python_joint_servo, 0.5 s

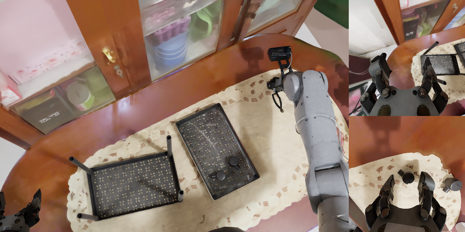R joints -55 -59 95 -44 -67 -6 52, 486 -551 25, 40 -13 -91, -31 -95 1, 63. L joints 90 -77 -105 -126 61 -17 -65, 449 290 302, 80 -22 -55, -26 -96 0, 89. Camera 208 -12 1222, 26 -13 -96, -45 -89 0
right.servo_j([-0.956, -1.026, 1.654, -0.777, -1.165, -0.107, 0.904])
right.gripper.move(0.063)
left.servo_j([1.566, -1.342, -1.836, -2.202, 1.065, -0.299, -1.129])
left.gripper.move(0.089)

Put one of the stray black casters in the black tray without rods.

right.servo_j([-0.947, -1.028, 1.651, -0.753, -1.166, -0.119, 0.890])
right.gripper.move(0.000)
left.gripper.move(0.090)
